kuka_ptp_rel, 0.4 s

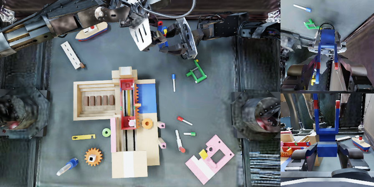R joints -58 26 29 103 80 40, 244 -76 152, -27 96 -2, 96 27 -12, 39. L joints 31 16 -5 -26 36 26, 247 -61 223, 12 -73 -68, 95 27 -12, 44. Camera 0 1 699, 12 0 -99, 1 -100 0

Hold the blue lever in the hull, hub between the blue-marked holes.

R: GRIP(54.0)
L: PTP_REL {A1 0.10, A2 -0.09, A3 0.34, A4 -0.11, A5 -0.04, A6 0.21}
L: GRIP(0.0)
